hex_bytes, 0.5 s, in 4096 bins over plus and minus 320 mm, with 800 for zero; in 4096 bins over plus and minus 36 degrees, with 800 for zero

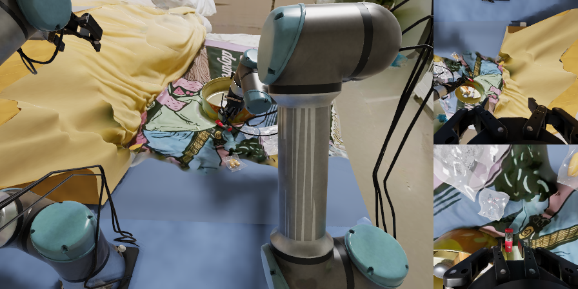R 42 691 893, -23 94 25, -73 0 -68, 40. L -338 312 692, 5 88 48, -100 2 7, 88. Camera 735, 0 68 73, 100 0 0

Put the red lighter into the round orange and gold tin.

8237FF866800800800898800800800800800800000
